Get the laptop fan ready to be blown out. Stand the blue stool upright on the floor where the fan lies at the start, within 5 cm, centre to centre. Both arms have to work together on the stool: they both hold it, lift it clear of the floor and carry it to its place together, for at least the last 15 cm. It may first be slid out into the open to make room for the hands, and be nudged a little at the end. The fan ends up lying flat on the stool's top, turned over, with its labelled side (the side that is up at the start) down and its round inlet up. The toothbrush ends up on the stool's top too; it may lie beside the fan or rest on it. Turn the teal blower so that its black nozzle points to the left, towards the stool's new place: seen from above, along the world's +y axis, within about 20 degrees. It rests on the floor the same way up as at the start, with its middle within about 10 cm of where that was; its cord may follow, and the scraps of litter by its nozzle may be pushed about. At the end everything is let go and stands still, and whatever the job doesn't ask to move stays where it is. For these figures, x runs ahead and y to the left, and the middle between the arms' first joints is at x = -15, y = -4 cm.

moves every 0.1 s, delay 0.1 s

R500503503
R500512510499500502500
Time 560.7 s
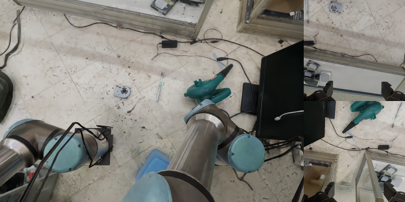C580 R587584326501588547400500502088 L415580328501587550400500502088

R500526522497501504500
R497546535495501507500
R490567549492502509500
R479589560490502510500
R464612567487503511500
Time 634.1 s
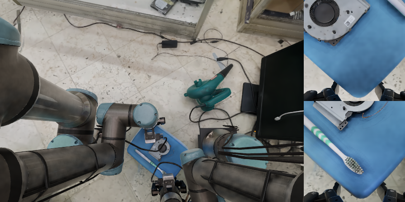C580 R511702193500599513600499508068 L492702257500600495400500492068

R490499527 L496498518499501500500
R490499529 L496499519
R489499529 L496499520
R490499526501501501500 L497499517
R490499527 L496499518
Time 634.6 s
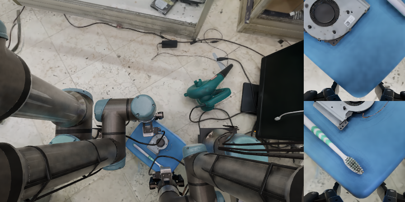C580 R509702200500599513600499507068 L490702264500600495400499493068

R490498528 L495499518
R489498528 L495499518
R489498530 L494499520
R489498530 L493499520
R490498526 L494499517
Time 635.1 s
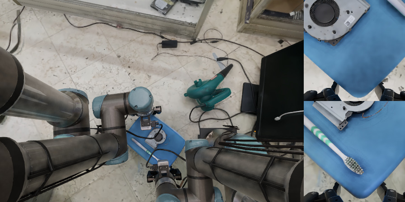C580 R507702206500599513600500507068 L488702270500600495400499493068

R490499527 L494499518
R489499527 L493499517
R488499528 L492499518
R488499529 L492499519
R488499529 L491499519
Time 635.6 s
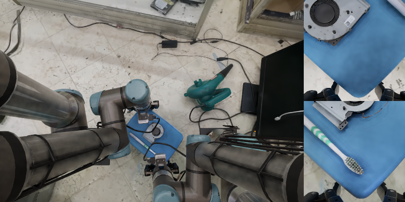C580 R504702212499599513600500507068 L485702276500600495400499493068

R489499526 L493500516
R489499527 L492500517
R488498527 L491500517
R488498527501499501500 L490500517
R487498529 L489500518
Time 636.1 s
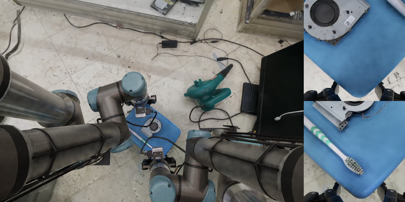C580 R502703218500599513600500507068 L482702282500600495400500493068

R486498529 L489500519
R487498525 L490500515499499500500
R487499526 L490500516
R487498526 L489500516
R486498527 L489500516
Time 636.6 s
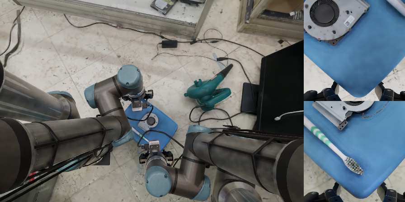C580 R499703224499599513600500508068 L479702288500600495400500492068

R486498528501499500500 L488500518
R485498528 L488500518
R486498525 L489500515
R487498525 L489500515499499500500
R487499526 L488500515
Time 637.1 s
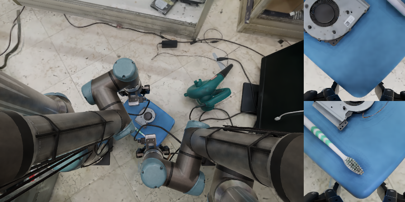C580 R495703230500599513600499509068 L475702294500600495400500492068

R486498526502499501500 L487500516
R485498527 L487500517
R484498528 L486500517499499500500
R486498525 L488500515
R486498524501499501500 L488501514
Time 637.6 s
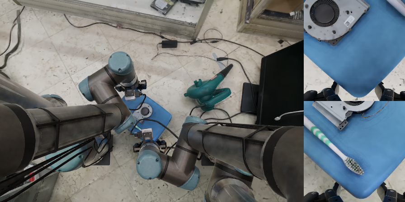C580 R492703236500599513600499510068 L471702300500600495400500490068

R485498524 L487501514498499500500
R485498525 L486501515
R484498526501499501500 L485501516498498500500
R484498527 L485500516
R486498524 L488500513
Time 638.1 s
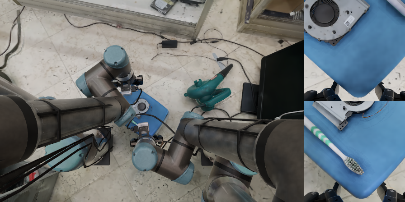C580 R489703242499599513599499511068 L467702305500600495401500489068

R486498523501499501500 L487500513
R486498523 L487500513
R485498524501498501500 L486501514499499499500
R484498525 L485501515
R484498526 L485501515499498499500
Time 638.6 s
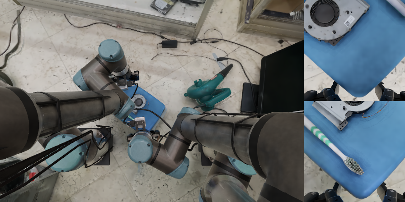C580 R485703247499599513599500512068 L463702310500600495401500488068

R486498523 L487501513
R486498523501498501500 L487501513
R485498523 L486500513
R485498524 L485500513499498500500
R484498525 L485500514
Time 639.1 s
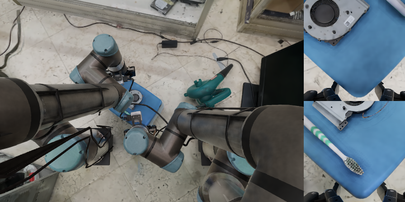C580 R482703252499599513599500514068 L459702314501600495401500487068

R484498525501498501500 L484501515
R485498523 L486501512
R485498523 L486501512499498500500
R485498523501498501500 L485501512
R484498524 L485501513
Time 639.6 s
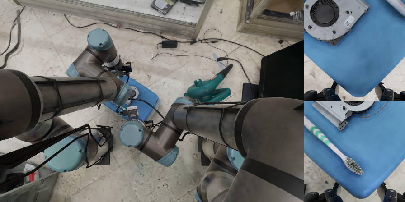C580 R478703258498599512599500515068 L454702320501600495401500485068

R483497525501498501500 L484501514498498500500
R483497525 L483501515
R485497523 L486501512
R485498522502498500500 L486501511499498500500
R486499521 L487502510
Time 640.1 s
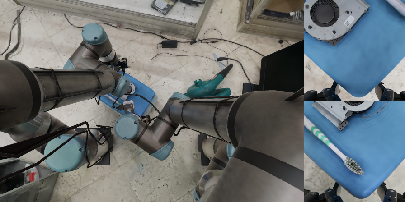C580 R475703263498599512599500517068 L450702324501600495401500483068

R486499520 L487502510
R487499520501498501500 L487502509499498500500
R487499519 L488502509
R488499518 L489502508
R488499517 L490503506
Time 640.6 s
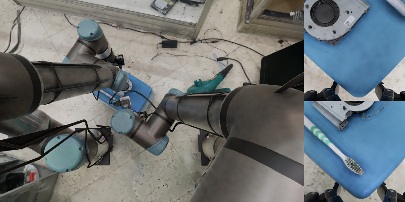C580 R472703267498599513598499519068 L445702329501600495402500481068

R489499516501499501500 L491502505498499500500
R490499515 L492502504
R491499514 L493503503
R491499513 L494503502498499500500
R492499512501499501500 L494503502
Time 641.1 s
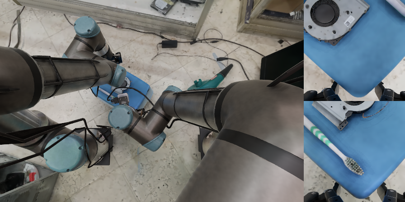C580 R470704270498599512598500520068 L443702331501600495402500480068

R492499511 L495503501
R493499510 L495503500
R493499510 L496503500499499499500
R493499509 L496503500
R493499509 L497503499
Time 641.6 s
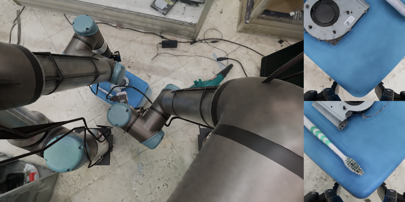C580 R468704272498599512598500521068 L441703333501600495402500480068

R494499509 L498503499
R494499509502499501500 L498502499
R495499508 L498502499
R494499508 L498502499
R494498508 L498502499
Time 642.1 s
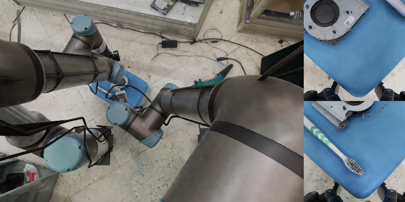C580 R468705273498599512598500521068 L440703333501600495402500479068

R494498508 L498502499
R494498508 L498502499
R494499508 L498502499
R495499508 L498502499499499500500
R495499508 L499502498
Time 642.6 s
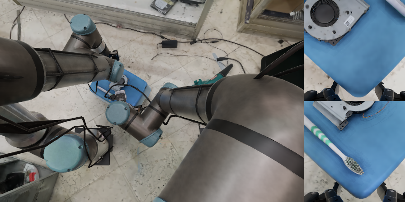C580 R467705274498599513598500521068 L439704334501600495402500479068

R496498507 L499502498
R496498507 L500502497
R496497506 L500502497
R496497506 L500501497
R496497506 L500501496
R496497506 L500501496
R496497506 L500501496
R496497506 L500501496
R496497506 L500501496
R496497505 L500501496
R496497505 L501501496
R496497505 L501501496
R496497505 L501501496
R496501505 L501505496
R496505505 L501509496
R496508505 L501512496
R496510505 L501514496
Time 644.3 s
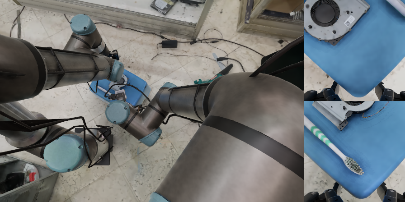C580 R467706274498599513598499522068 L439705335501600495402500478068

R496509505 L500513496
R496508505 L500512496
R496506505 L500509496
R496504505 L501508496
R497501504501500501520 L500505497498500500520
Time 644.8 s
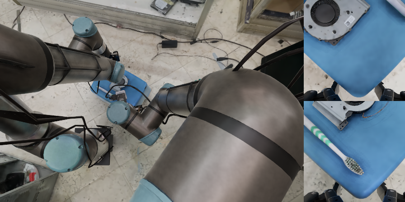C580 R467709274498599513598499522068 L439708335501600495402500478068

R497500502501500501520 L500504498498500500520
R497498500501500501520 L500501501498500500520
R498496497501500501520 L499500503499500500520
R500493495500500500512 L498495506500500500512
R501490493 L498491507
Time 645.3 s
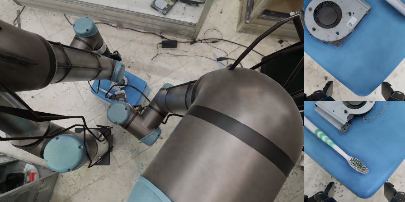C580 R466709274497599513598500521087 L439709335501600494402500478087

R502486493 L498486506
R502483493 L498482507
R502480493 L498479507
R502479493 L498478507
R502478493 L498477507
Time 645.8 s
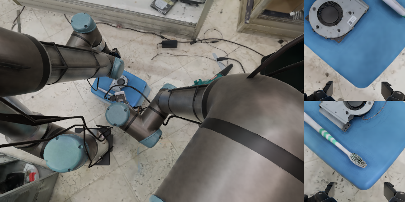C580 R466704273497599513598500521087 L438705337501600494402500478087

R502478493 L498477507
R502478493 L498477507
R502478493 L498477506
R502478493 L498477506
R502478493 L498477506
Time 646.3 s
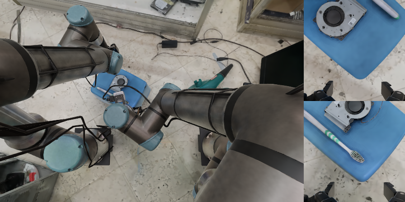C580 R467698271497599513598500521087 L438698339501600494402500478087

R502480493 L498478506
R502481494 L498479506
R501486495 L498484505
R501490497 L498489503
R500494498 L498493502
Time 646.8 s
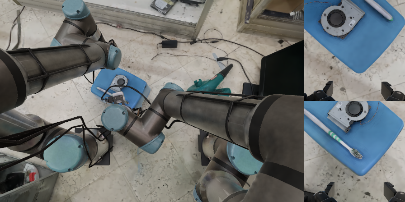C580 R468693269497599513598500521087 L438693340501600494402500478087

R500497499 L499496501
R500498500 L499498501
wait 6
R501500501500501500500
R505501506500505500500
R512501514499511500500
R521502524497519500500
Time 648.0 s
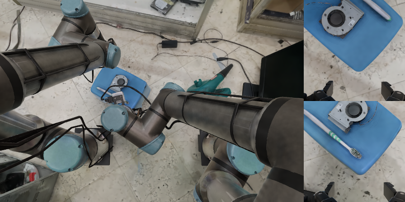C580 R468692270497599513598500520087 L437692340501600494402500478087

R532503534496528499500
R542503542494536499500
R552503548493544499500
R563503553492552499500
R573503554491559499500
